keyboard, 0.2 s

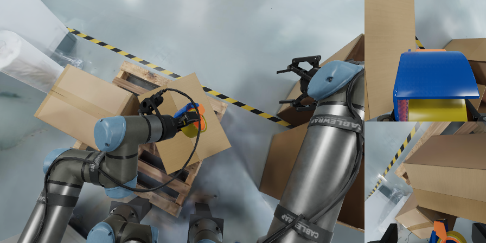R 270 513 223, -64 74 22, 18 42 -89, 87. L -8 595 130, 59 77 26, 70 -64 30, 70. Camera 1322, -6 97 22, 100 6 0

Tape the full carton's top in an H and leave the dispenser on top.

R> a1 f1 L> x40
